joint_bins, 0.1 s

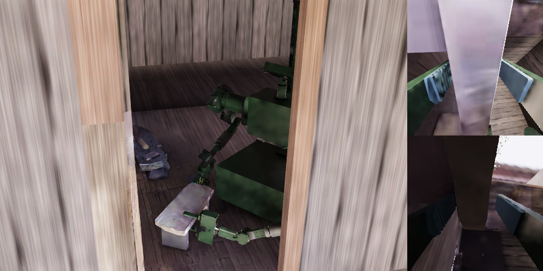R joints 51 -72 -88 -109 -20 -26 -64, 361 -310 136, 94 33 1, -5 12 99, 61. L joints -114 -94 162 -54 -4 -31 -107, 599 -161 133, 33 -94 12, -5 11 99, 62. Torso joints 28. Base. Camera 2019 1127 1512, -69 -57 -44, -64 77 0

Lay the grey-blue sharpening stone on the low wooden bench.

126 128 128 128 128 126 128 182 128 130 128 125 128 129 128 184 128 128 128 128
